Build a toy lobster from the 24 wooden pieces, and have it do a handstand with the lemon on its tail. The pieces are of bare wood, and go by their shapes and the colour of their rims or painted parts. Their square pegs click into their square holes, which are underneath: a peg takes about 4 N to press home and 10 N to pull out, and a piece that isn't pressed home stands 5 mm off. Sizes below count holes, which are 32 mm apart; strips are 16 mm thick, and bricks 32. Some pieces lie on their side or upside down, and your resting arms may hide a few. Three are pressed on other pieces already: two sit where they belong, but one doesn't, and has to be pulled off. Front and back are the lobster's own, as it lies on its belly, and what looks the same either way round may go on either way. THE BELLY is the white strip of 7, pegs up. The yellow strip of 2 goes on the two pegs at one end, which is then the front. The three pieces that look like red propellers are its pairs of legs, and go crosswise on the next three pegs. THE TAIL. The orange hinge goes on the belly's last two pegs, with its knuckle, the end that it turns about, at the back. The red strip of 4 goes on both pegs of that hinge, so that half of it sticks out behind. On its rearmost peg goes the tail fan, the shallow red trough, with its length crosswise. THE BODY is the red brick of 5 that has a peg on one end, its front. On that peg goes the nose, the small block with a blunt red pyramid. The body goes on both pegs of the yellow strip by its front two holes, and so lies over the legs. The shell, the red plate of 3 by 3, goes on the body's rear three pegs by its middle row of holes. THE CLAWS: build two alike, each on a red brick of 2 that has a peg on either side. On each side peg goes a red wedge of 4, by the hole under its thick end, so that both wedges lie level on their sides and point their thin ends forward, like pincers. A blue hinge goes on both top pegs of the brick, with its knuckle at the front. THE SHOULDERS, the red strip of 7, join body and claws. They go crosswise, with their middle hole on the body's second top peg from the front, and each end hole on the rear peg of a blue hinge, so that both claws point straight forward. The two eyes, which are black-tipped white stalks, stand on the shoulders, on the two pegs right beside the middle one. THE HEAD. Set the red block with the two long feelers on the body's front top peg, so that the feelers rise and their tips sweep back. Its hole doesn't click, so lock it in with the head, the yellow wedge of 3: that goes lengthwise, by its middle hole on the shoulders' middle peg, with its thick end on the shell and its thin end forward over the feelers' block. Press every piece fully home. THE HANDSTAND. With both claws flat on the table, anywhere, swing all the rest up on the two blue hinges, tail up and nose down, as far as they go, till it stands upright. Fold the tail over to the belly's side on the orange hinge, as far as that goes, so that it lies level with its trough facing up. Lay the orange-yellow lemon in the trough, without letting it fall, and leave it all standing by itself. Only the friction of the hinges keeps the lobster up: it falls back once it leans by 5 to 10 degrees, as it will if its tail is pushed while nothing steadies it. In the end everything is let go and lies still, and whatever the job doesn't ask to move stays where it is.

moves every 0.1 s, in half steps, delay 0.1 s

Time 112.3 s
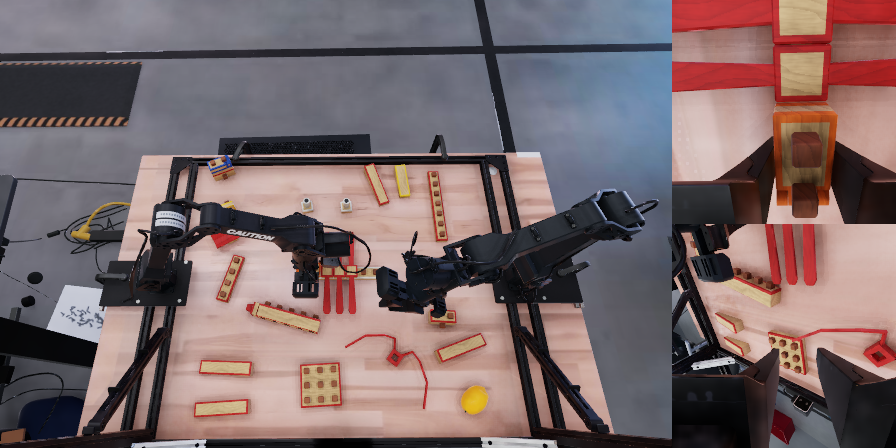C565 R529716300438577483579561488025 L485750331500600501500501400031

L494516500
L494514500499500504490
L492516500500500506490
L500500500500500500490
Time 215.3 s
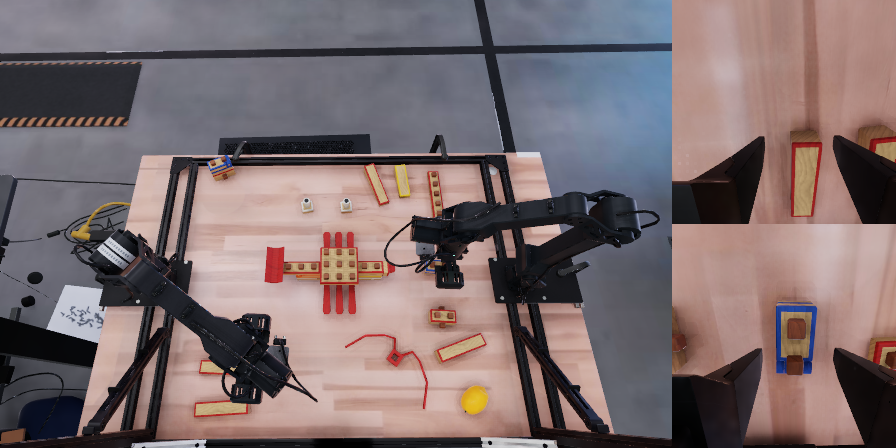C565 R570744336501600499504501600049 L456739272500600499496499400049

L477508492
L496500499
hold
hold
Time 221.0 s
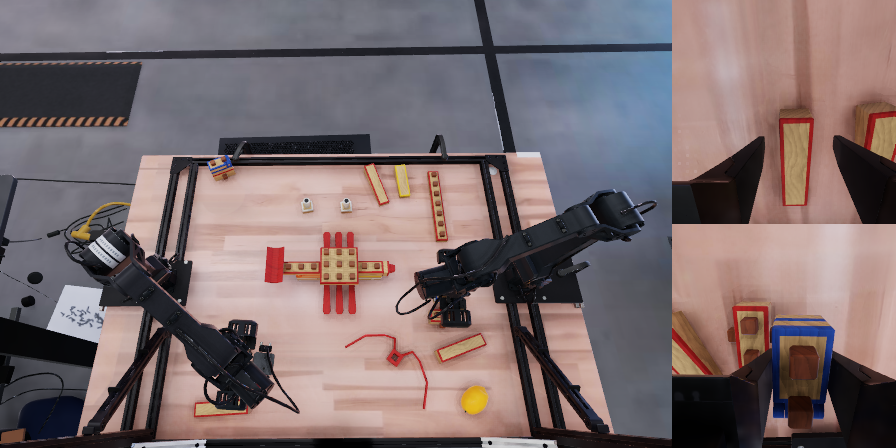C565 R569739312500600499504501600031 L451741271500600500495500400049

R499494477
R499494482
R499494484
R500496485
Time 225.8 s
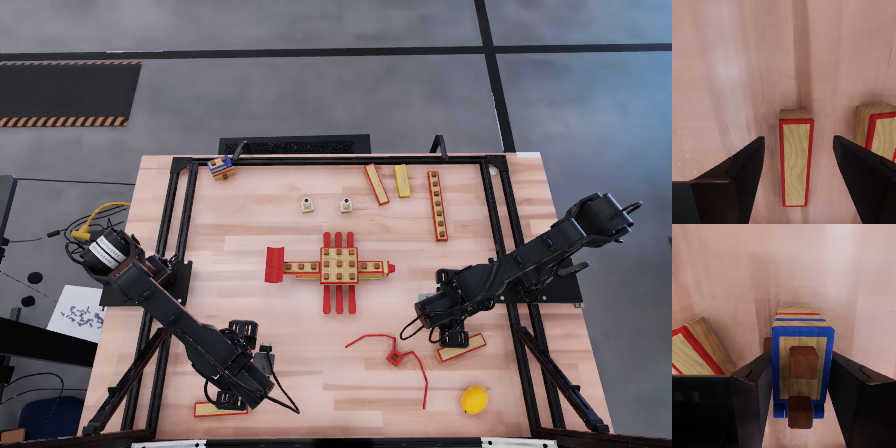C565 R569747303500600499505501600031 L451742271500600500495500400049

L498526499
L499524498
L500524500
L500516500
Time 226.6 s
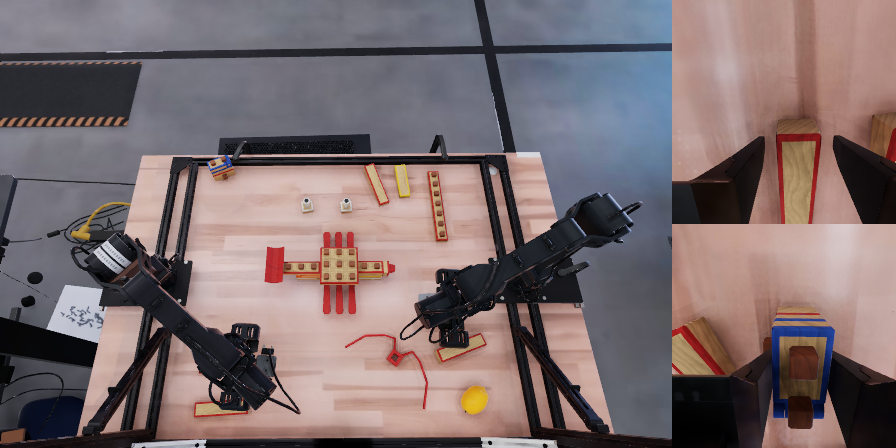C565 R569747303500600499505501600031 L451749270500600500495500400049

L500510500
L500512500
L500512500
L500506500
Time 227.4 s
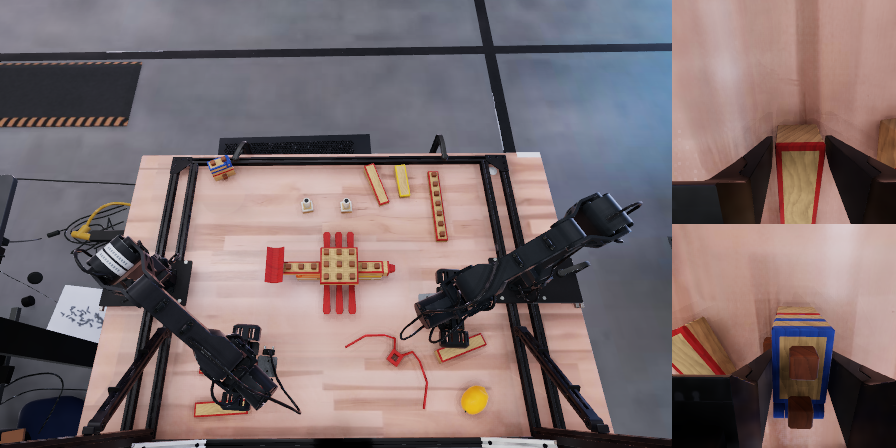C565 R569747303500600499505501600031 L451752271499600501495500400034

L502500499500500500470
L500500500500500500470
L500500500500500500470
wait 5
R500474500 L502474499
R501444502500498500490 L506448498499502498490
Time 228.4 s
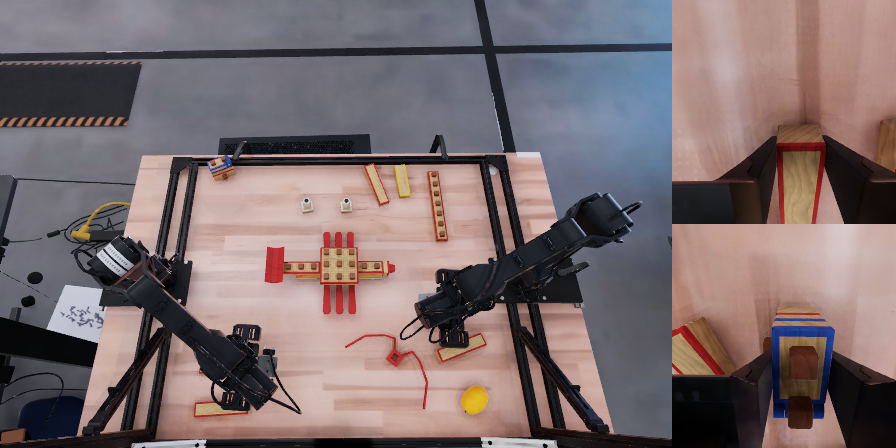C565 R569747303500600498505502600031 L451751270499600500495500400031

R494450500499494504490 L511448497497504497490
R493474498500490506490 L512466498494504495490
R491488497500488506490 L514474498494506494490
R489486497499490509490 L514474498494506495490
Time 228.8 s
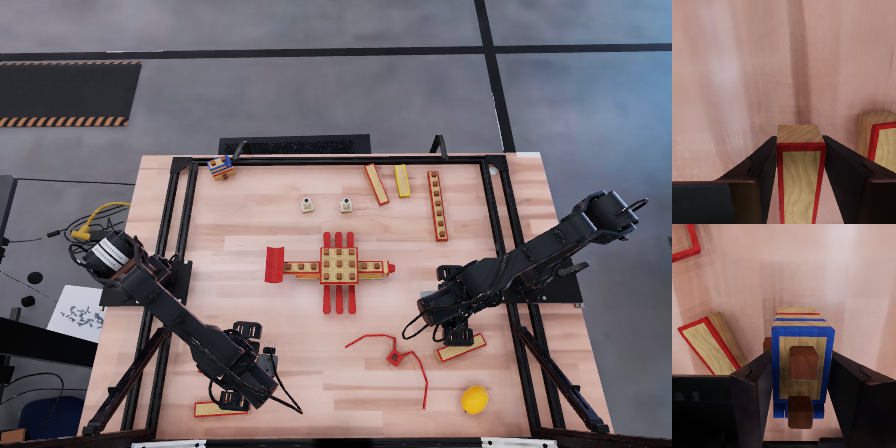C565 R568739303498600498500502600031 L453743270501600498493498400031

R489488497499490509490 L516472497494506495490
R489488499500490506490 L516472497494506495490
R489486497500490506490 L515472495494508494490
R493490498499494504490 L510482497496504495490
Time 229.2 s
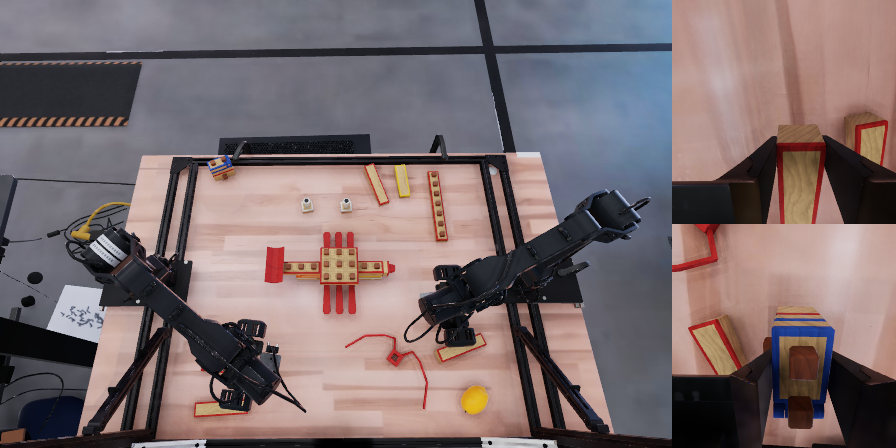C565 R566737302494600497493502600031 L456738269504600494489495401031

R493496498500494506490 L512484498496504495490
R491496497498492507490 L518482499496506495490
R489496497499488509490 L522478497493510492490
R489496497500488508490 L522478497493510492490
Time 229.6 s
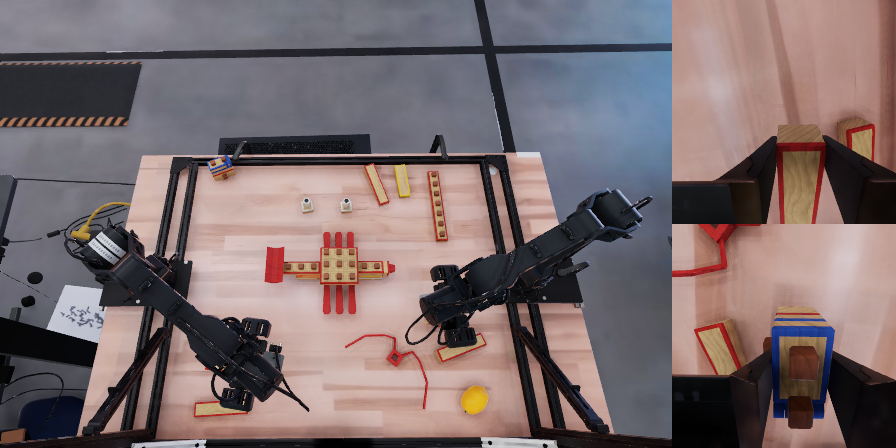C565 R564736301490599496487502599031 L459734269508599491484492402031

R489498497500488508490 L522478497493508492490
R489496497500490508490 L522476496493508492490
R489496497500490506490 L520478498495508491490
R489496497499490509490 L523478499495510491490
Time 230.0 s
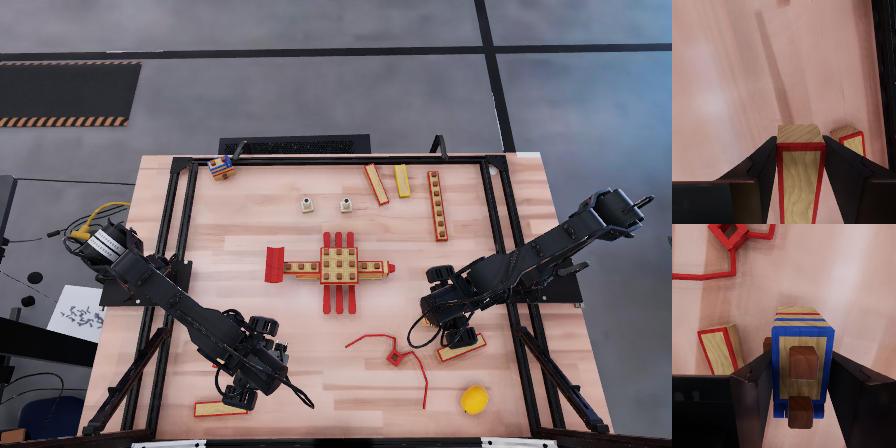C565 R562736301485599495479502598031 L463730268512598486478489403031

R487496498499488509490 L523476499495508489490
R489496497500488508490 L523476499495508489490
R489496497500488508490 L522478497495510489490
R489496497499490509490 L520478498495508491490
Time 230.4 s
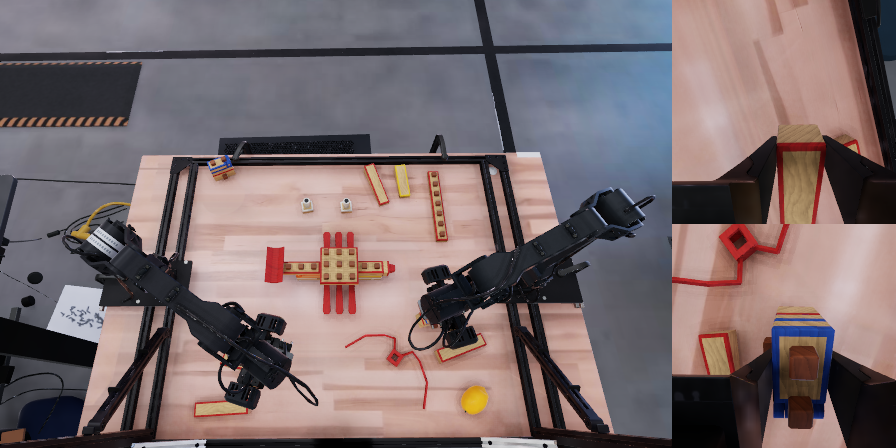C565 R560735300480598493472501596031 L467726268517597482472488405031

R489498497498490507490 L521478500495508491490
R490498495500488506490 L521480502497508490490
R488496495500488508490 L522478504497510489490
R489496497499488509490 L523476501497510489490
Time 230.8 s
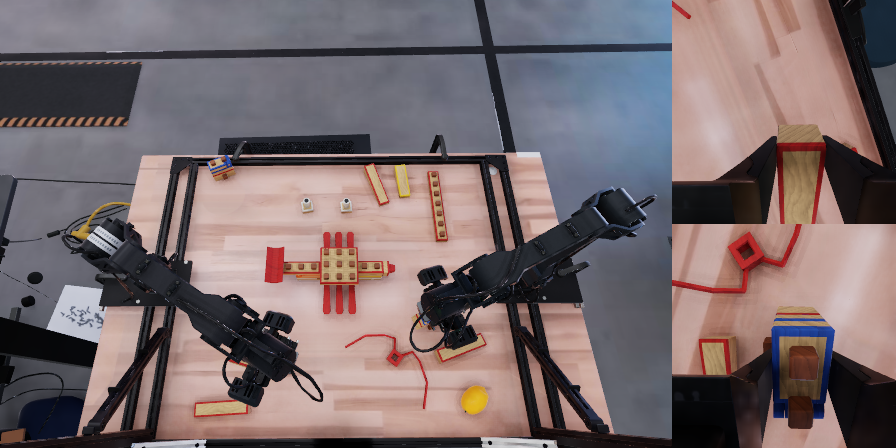C565 R558734299476597491464500593031 L472722269522595478465487407031

R489496497499488509490 L523476501497508489490
R491496497500490506490 L519480500497506490490
R491496497500490508490 L520484502497508490490
R488494495499488509490 L522482504497508489490
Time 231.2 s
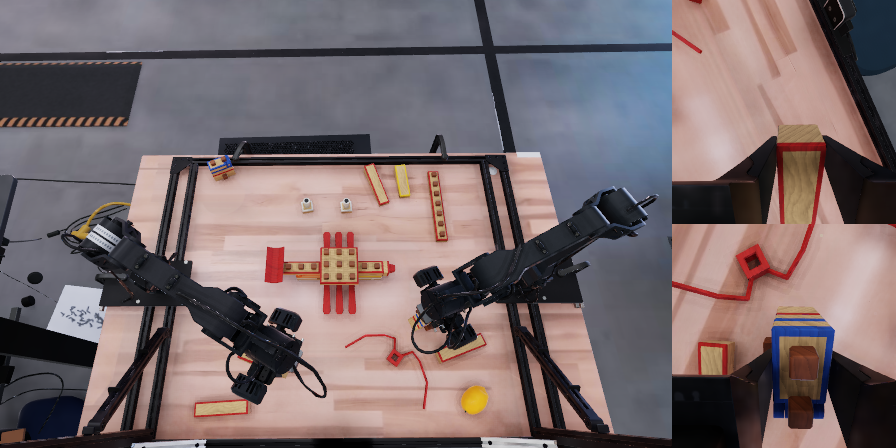C565 R556734299472595489458498591031 L476719269527593475459487410031

R486496496499486509490 L524478503496510487490
R486496496499486509490 L524478503498510486490
R486496496499488511490 L522480504498508486490
R486494496499488511490 L525482505498508486490
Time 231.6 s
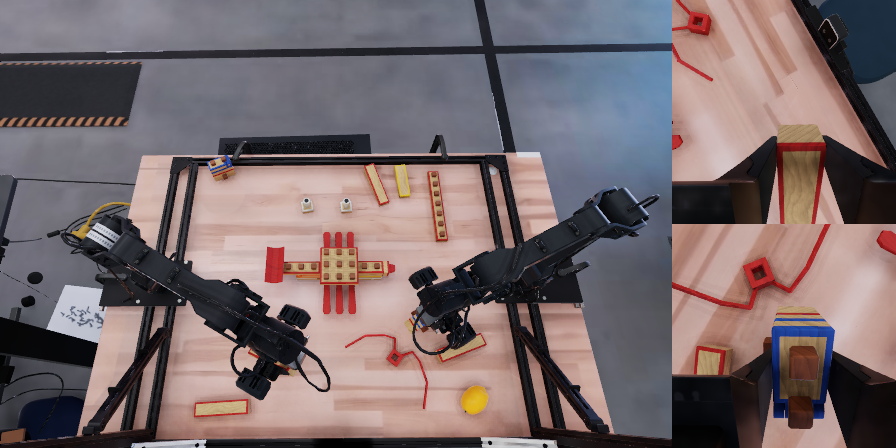C565 R553733298468593485450496586031 L481715269533590471452489413031

R486494494499486511490 L525484507498510486490
R484494495500484513490 L525484507499510484490
R484494495500484513490 L525482507499510484490
R486494496499484511490 L526488509501510483490
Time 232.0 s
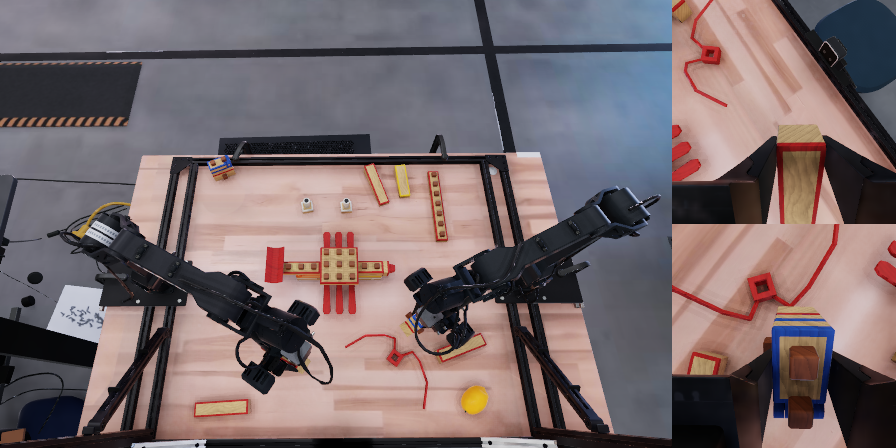C565 R550733297462591481442493581031 L486712271540586467446493416031

R486496496499484509490 L528488510500510481490
R486494496499486511490 L528492510500510481490
R488496495501486510490 L524492511501510483490
R488496495501486510490 L524494511503510482490
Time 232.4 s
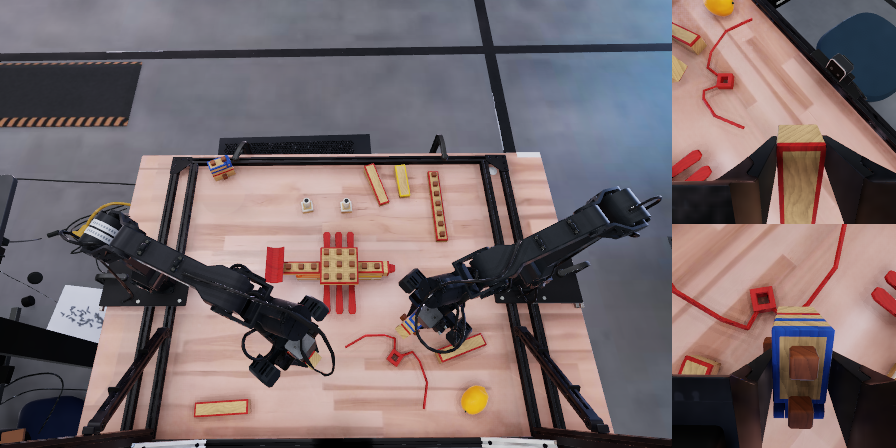C565 R547732296459588476434489575031 L491710273548580464440500420031

R486494494499486511490 L527498513502510480490
R486494496499486511490 L527500513502510480490
R489498497500488508490 L522498512501508483490
R489496497500488508490 L521500513503506482490
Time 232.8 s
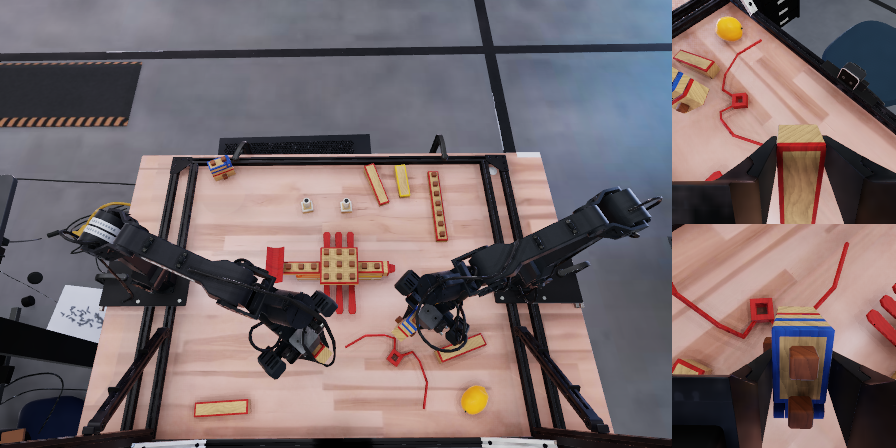C565 R545731295455585472428485568031 L496710275555575462435509424031

R486496496499486509490 L523504514505508482490
R486496494499486509490 L524508516504508480490
R488496495499488509490 L521506513503508482490
R488496495500488508490 L519508515505506484490
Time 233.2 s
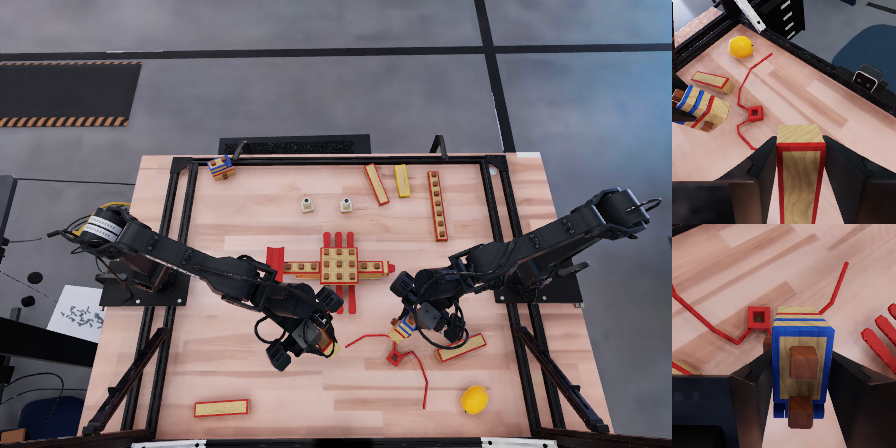C565 R542730294453582467423481561031 L500711278561568460433519428031

R487496498501486510490 L519506515507506481490
R486494496499484511490 L520512519506506479490
R488494495499488509490 L517510516505506484490
R488496495499488509490 L517510516507506483490
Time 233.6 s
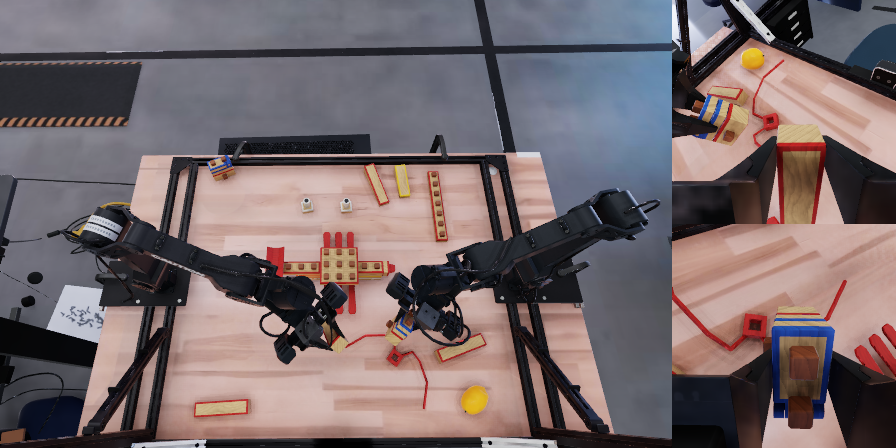C565 R539729293452579462419477554031 L504713281568562460433529432031

R488496495499486511490 L518512518509506481490
R486494494500484513490 L518514518509506481490
R486496496501484510490 L516514518507506483490
R489496497500488508490 L516514518509506481490
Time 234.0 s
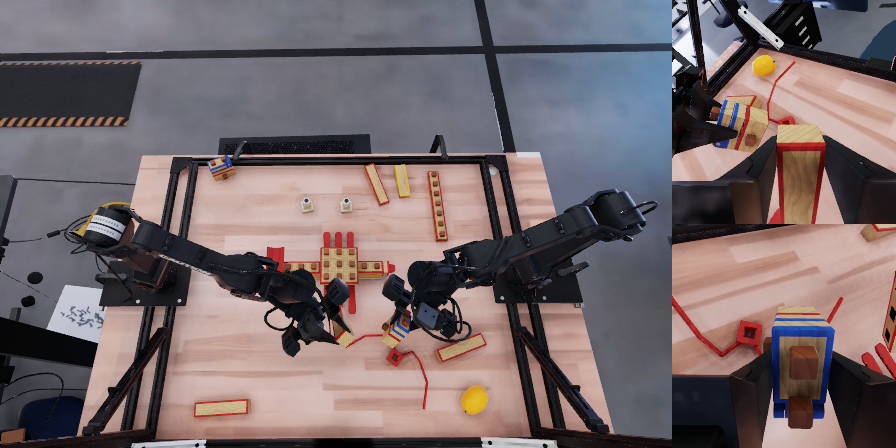C565 R537729292451575456416472546031 L508716284573555460434541437031

R488494495499488509490 L517512520509504481490
R488494495499488509490 L517514522511504480490
R491496497500490506490 L512512517509504483490
R496498499501496504490 L511514515507504483490
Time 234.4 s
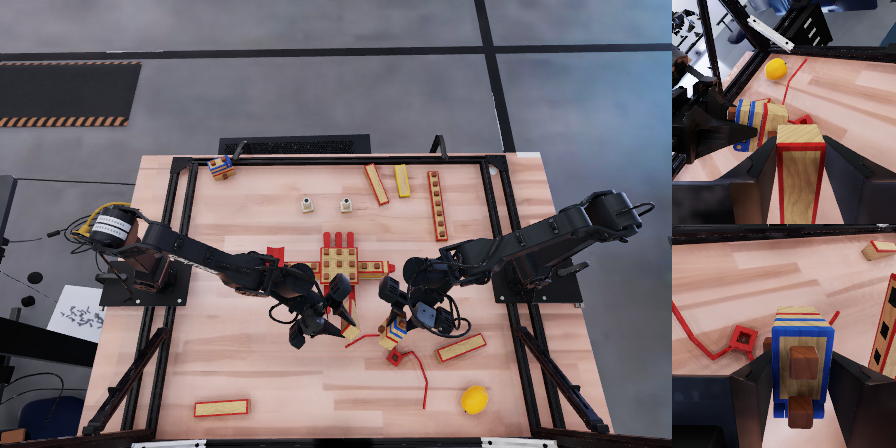C565 R535728291451572452414468540031 L511718288578548460438553442031

L511512515507504483490
L512512517510504484490
L511512515509502487490
L508510512507502488490
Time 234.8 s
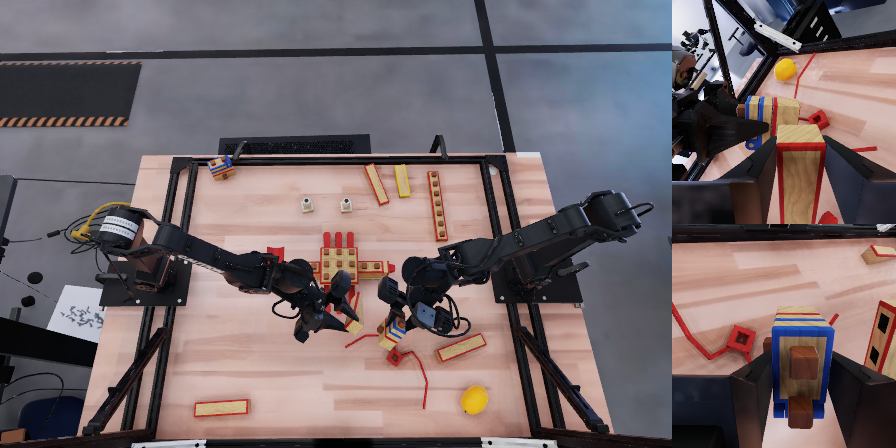C565 R534728291450572451414467538031 L513721291582541461443563447031

L508508506505502490490
L512508505505500494490
L511506503505500494490
L511506503503500495490
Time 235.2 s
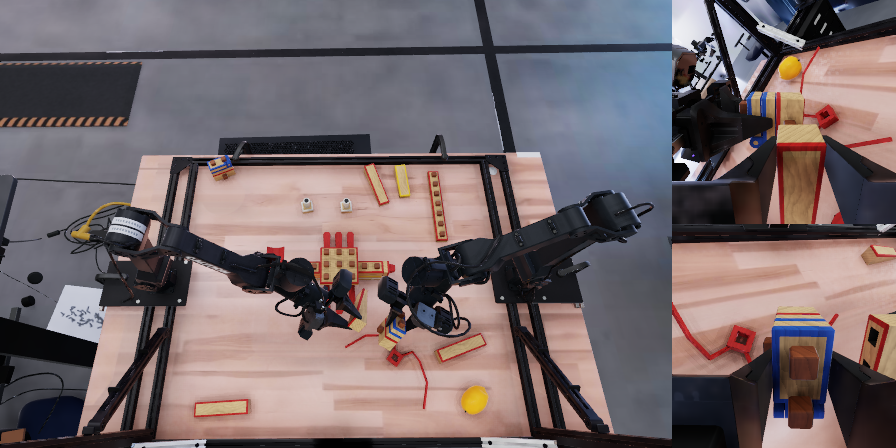C565 R534728291450572451414466538031 L515723293584538461446568450031

L509506503503500495490
L507504502
L508502500
L508502498
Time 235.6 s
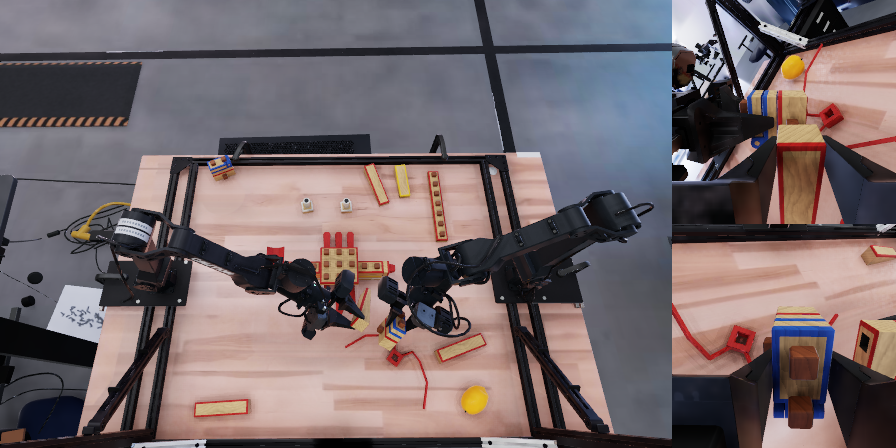C565 R534728291450572451414466538031 L516724293585536461448570451031

L508502498
L510500497
L510502497501500498490
L510504497
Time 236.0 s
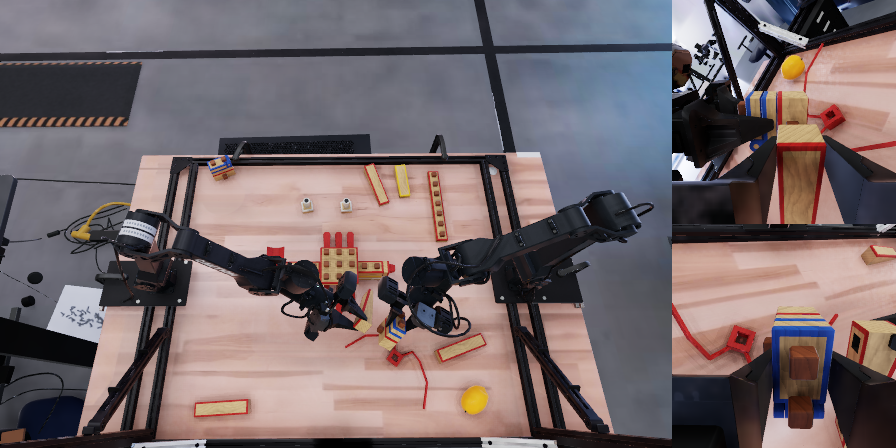C565 R534728291450572451414466538031 L518725293585536461448570451031

L510502497
L510500497
L509502495
L508502498
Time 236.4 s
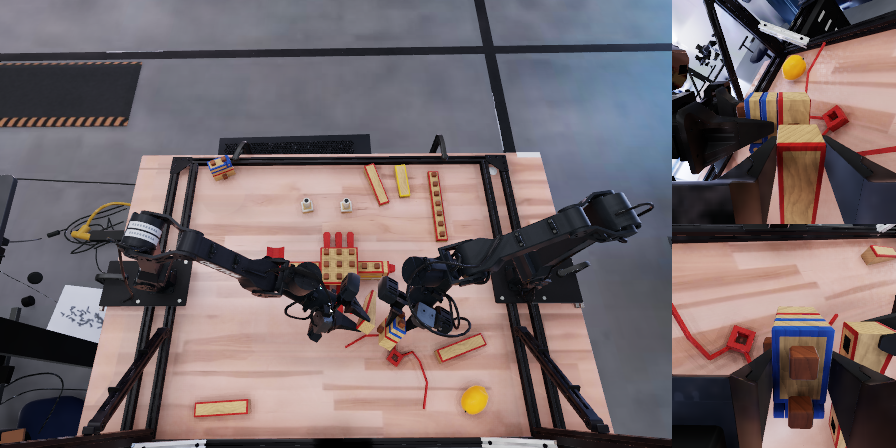C565 R534728291450572451414466538031 L520726292585536461448570451031

L504500499
hold
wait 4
L504502501
L508504498501502498490
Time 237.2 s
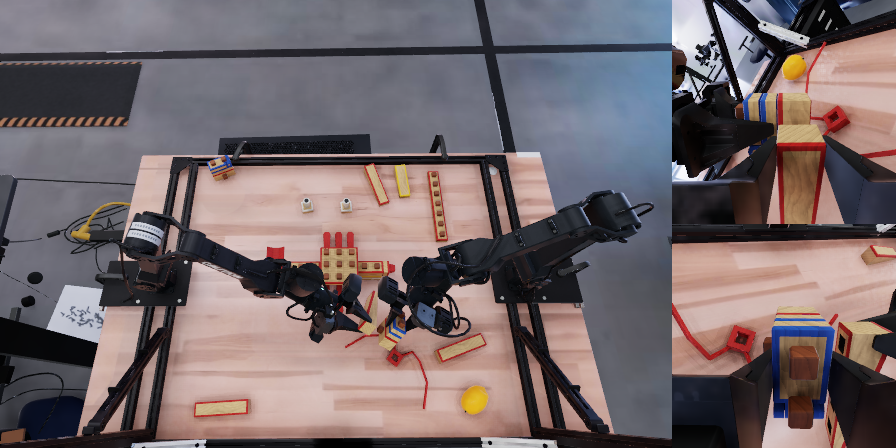C565 R534728291450572451414466538031 L520726292585536461448571451031

L508506500
L508502500
L506500498
L505500496
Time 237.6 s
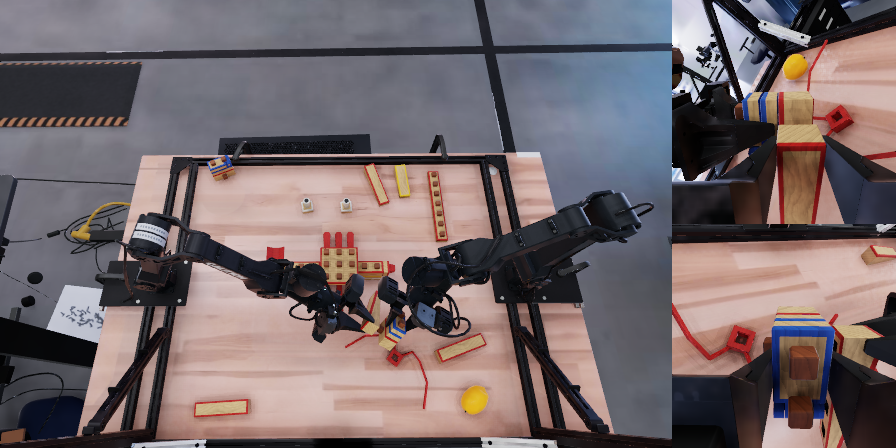C565 R534728291450572451414466538031 L522727292585535461449572452031

L505502496
L506504498
L506502498
L506502498
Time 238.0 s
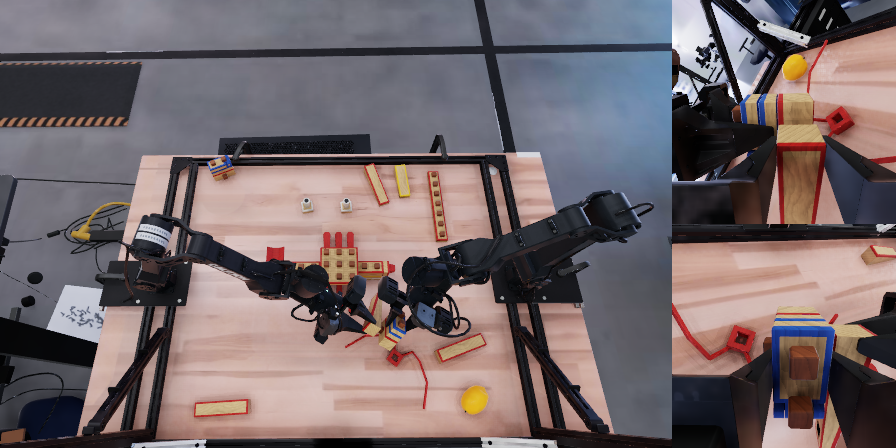C565 R534728291450572451414466538031 L523727291585535461449571452031

L507500496
L509502495
L507502496
L507502496499498498490
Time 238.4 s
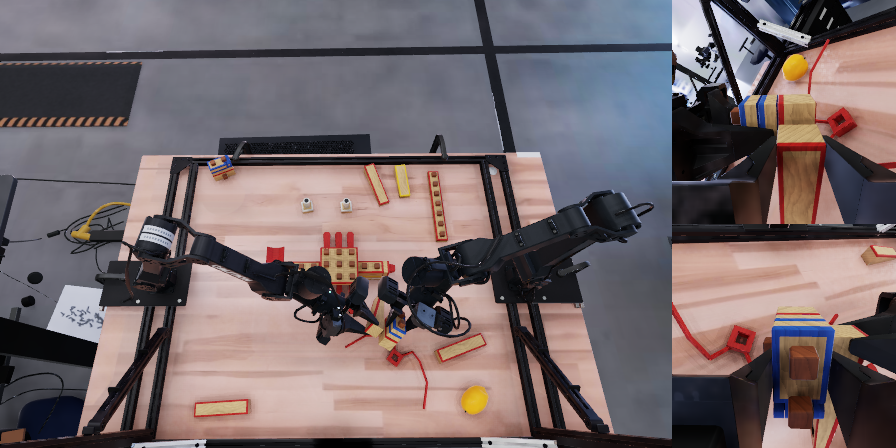C565 R535728291450572451414466538031 L524728290585535461449571452031

L507504496
L509504495
L509504495499500498490
L507506496
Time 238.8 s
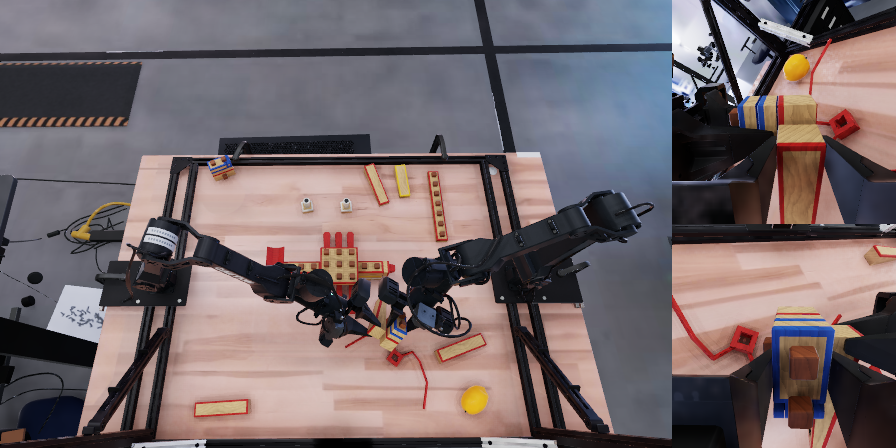C565 R535728291451572451413467538031 L526728290586534462450572452031

L507506496499498496490
L505504494
R498496501 L505504494
R496494501 L507504496
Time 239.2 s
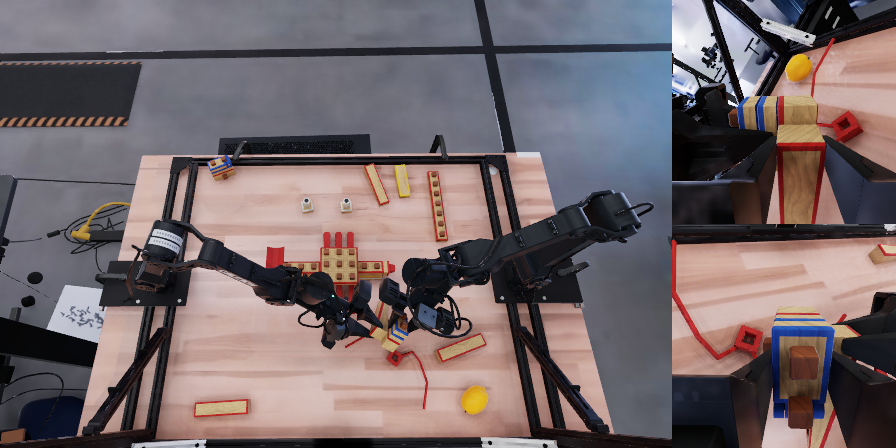C565 R536729290453573450413469537031 L527729289587532462452572451031

R494496502 L509506495
R494494502 L505504494
R492494502 L500500500
R491492505 L500500500
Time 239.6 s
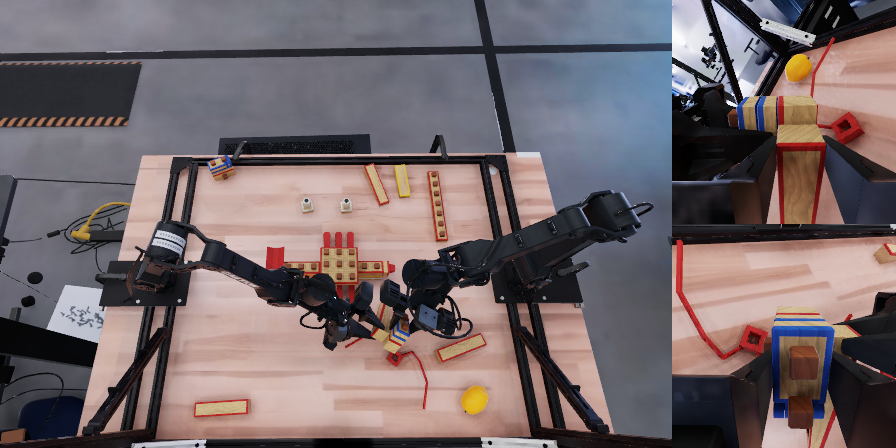C565 R537730290454573450412470537031 L528730289587532462452573451031

R491492505
R492492502
R492492502
R491492505 L491490505501502504514
R491492505 L480482510504506505512
R493492504 L486488508503504503510
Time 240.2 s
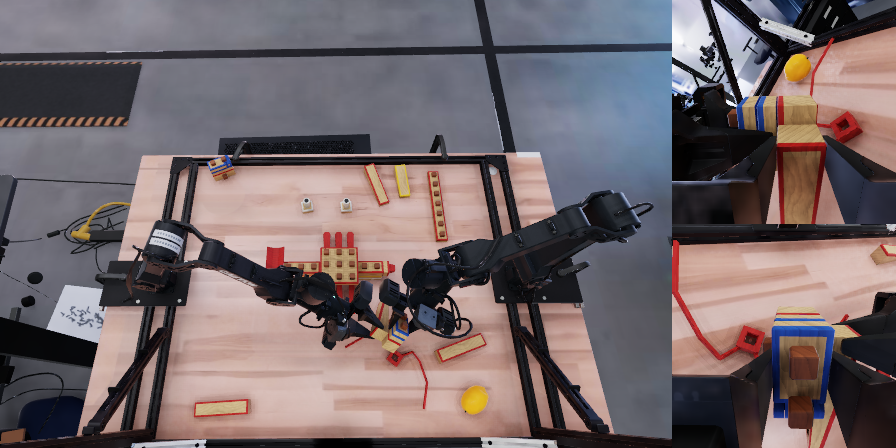C565 R535728291451572451413467538031 L527729289586534462450572452036

R502502499 L494496502
R503502497
hold
hold
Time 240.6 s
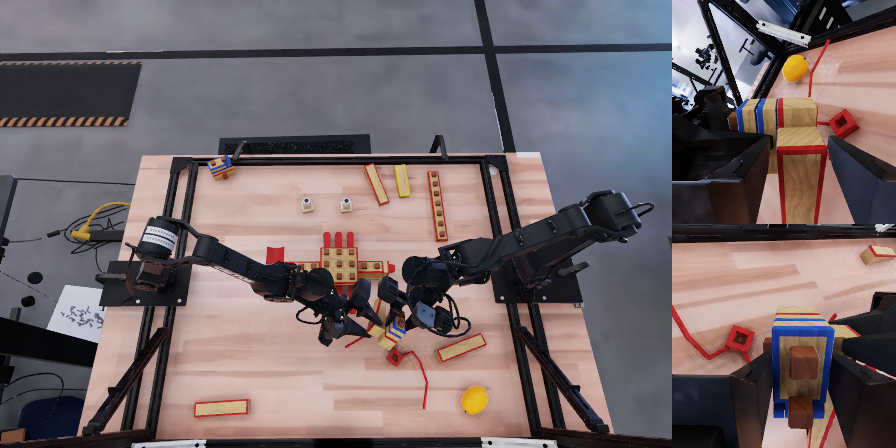C565 R534728291450572452414466538031 L525728290585535461449572453041

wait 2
L485494505
L471492513
L455490511505504503500
L447490506509510503500
L447498489516520505500
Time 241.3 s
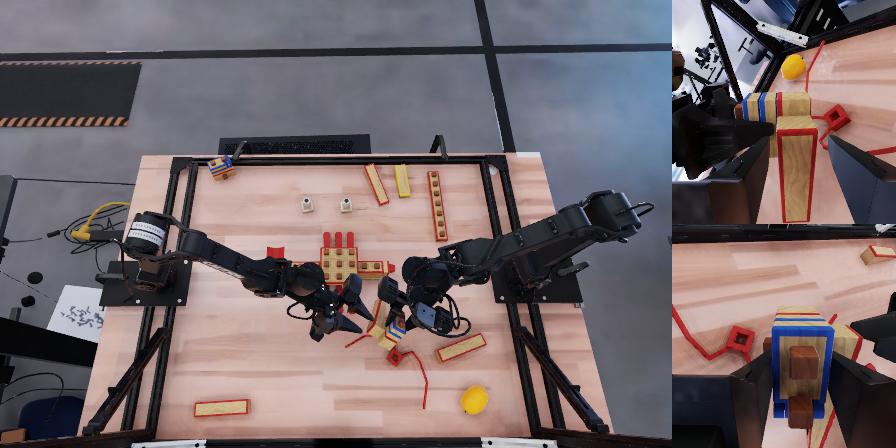C565 R534728291450572452414466538031 L519726292584536460448572455041

L449504476523526506500
L453506468527530506508
L453510468527530506508
L455510468525530507505
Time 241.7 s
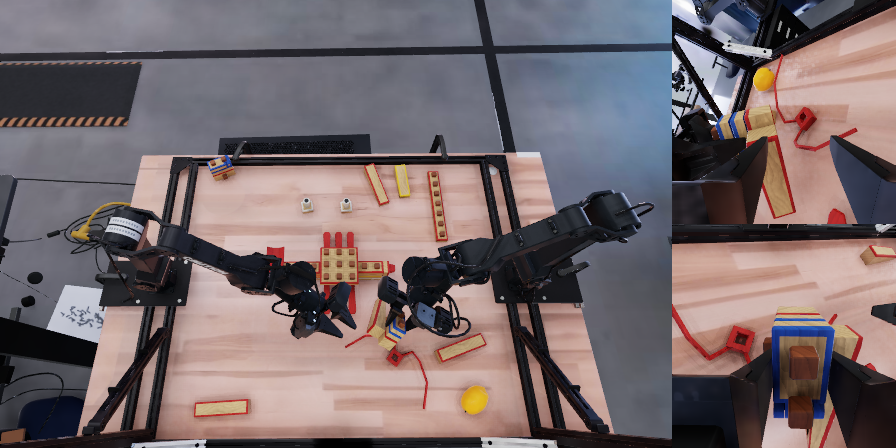C565 R534728291450572452414466538031 L509726288575547452438575477046

L455508468525530505500
L457506467526530504500
L455508468527530506500
L455508468525530507500
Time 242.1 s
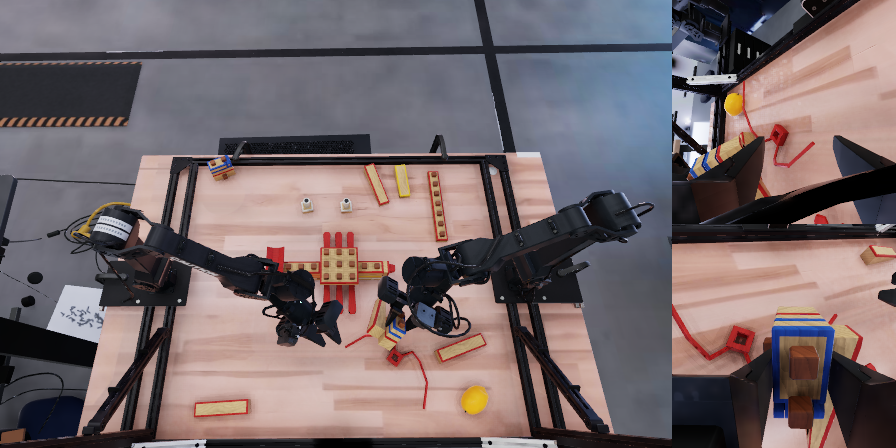C565 R534728291450572452414466538031 L500728281561559447433574504049

L455508470525528505500
L455508470526530504500
L455508470527530506500
L455506470525530507500
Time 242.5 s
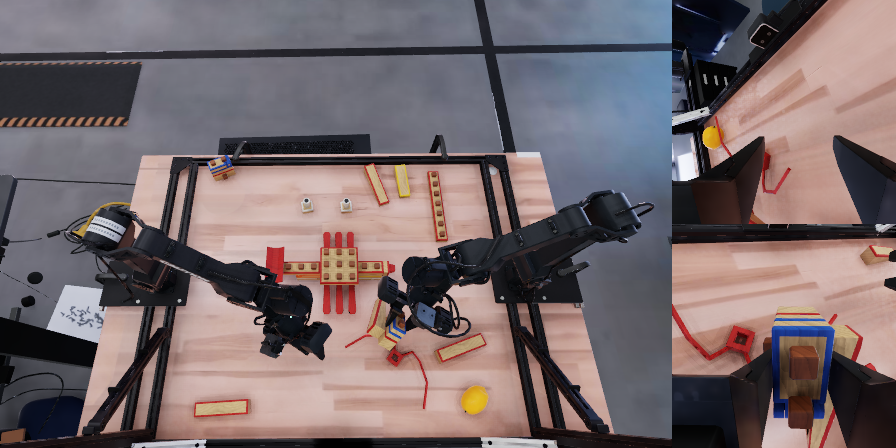C565 R534728291450572452414466538031 L491730275547571447433568531049

L455508470525528507500
L456508472526530504500
L455508470526530504500
L456510472525530507500
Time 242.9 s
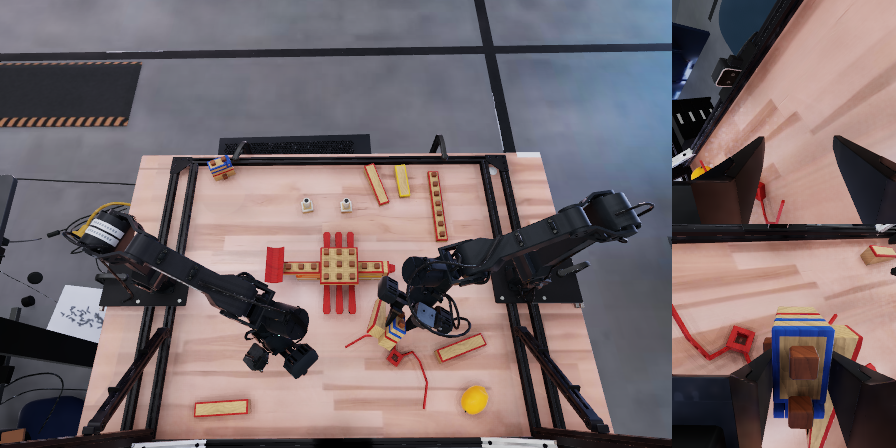C565 R534728291450572452414466538031 L482731270534581452440557555049

L458508471525528507500
L456508472525528507500
L455508470527530506500
L455508470527530506500
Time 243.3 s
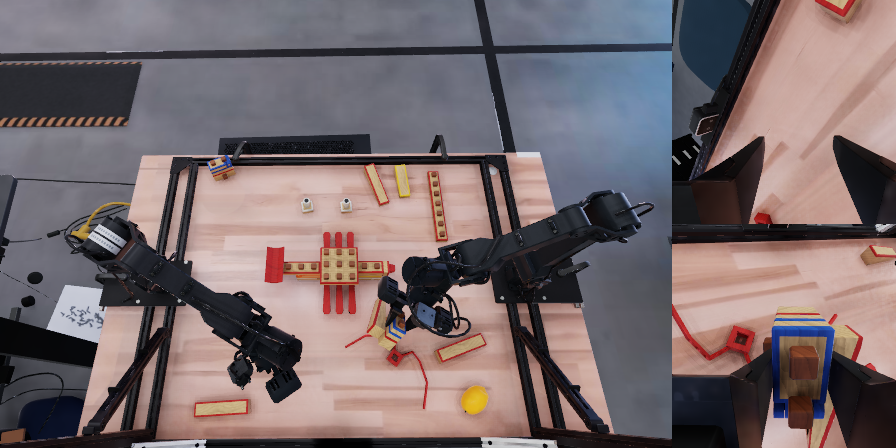C565 R534728291450572452414466538031 L473733264521590462451543576049

L456508472525530505500
L459506475523528506500
L463506476523526506500
L469504480518520505500
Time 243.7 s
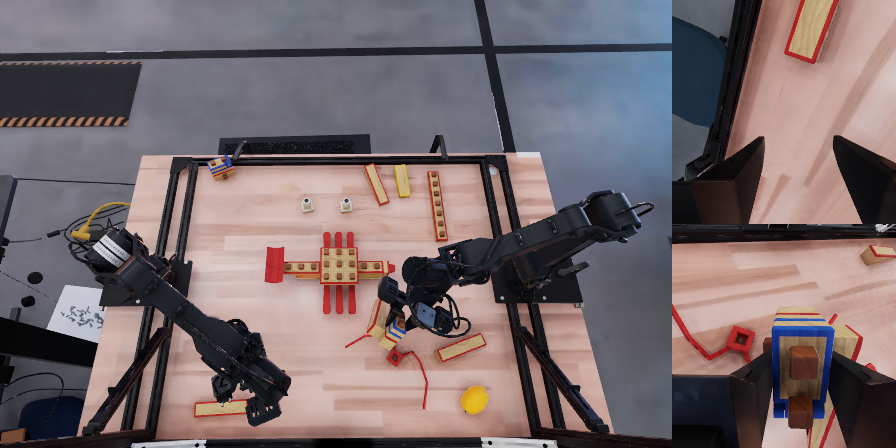C565 R534728291450572452414466538031 L464734258510596475466527590049

L474504485516516504500
L477504486513514502500
L479504486513516502500
L477506486514516504500
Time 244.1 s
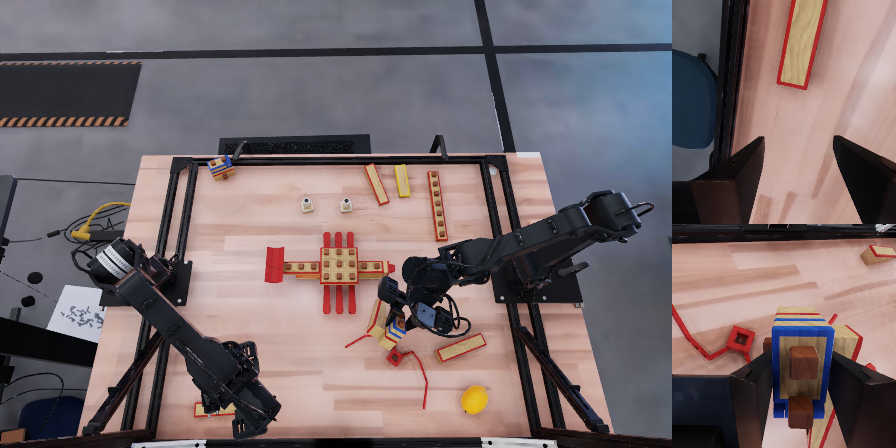C565 R534728291450572452414466538031 L459735255505599484476516596049

L477504486514516504500
L479506486513516502500
L479506486511514503500
L487504491507508502500
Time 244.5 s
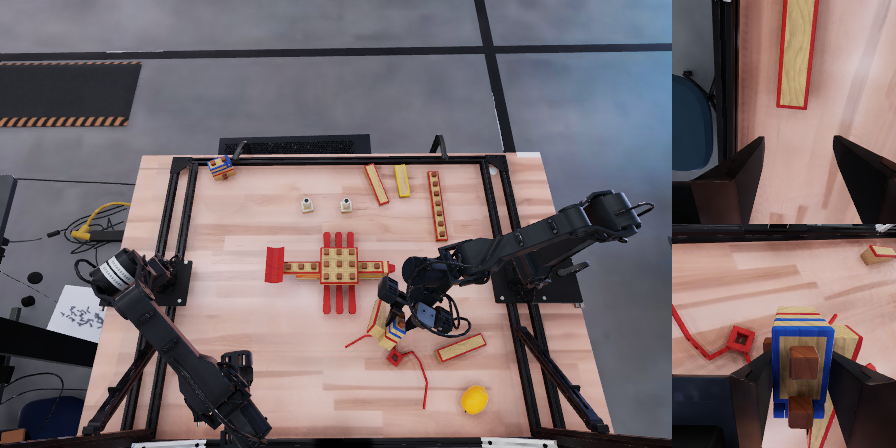C565 R534728291450572452414466538031 L454735252502600493487507599049

L490506495504506501500
L492512494506506500500
L489514493507508502500
L496508495504504501500
